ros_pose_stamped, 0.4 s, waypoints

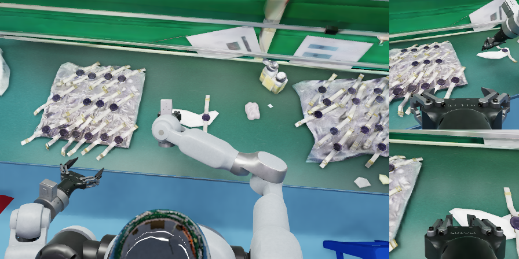R 571 89 61, 59 4 -81, 7 -100 0, 31. L 295 339 180, 77 -22 -60, -28 -96 0, 102. Camera 35 -37 1246, 36 2 -93, 8 -100 1
right_pose: {position: {x: 0.5714, y: 0.0886, z: 0.0606}, orientation: {x: -0.951, y: -0.034, z: -0.308, w: 0.010}}
right_gripper: {position: 0.0307}
left_pose: {position: {x: 0.2947, y: 0.3388, z: 0.1795}, orientation: {x: 0.886, y: -0.127, z: 0.442, w: 0.061}}
left_gripper: {position: 0.1018}

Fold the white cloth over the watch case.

right_pose: {position: {x: 0.5763, y: 0.0992, z: 0.0583}, orientation: {x: -0.956, y: -0.032, z: -0.291, w: 0.013}}
right_gripper: {position: 0.0296}
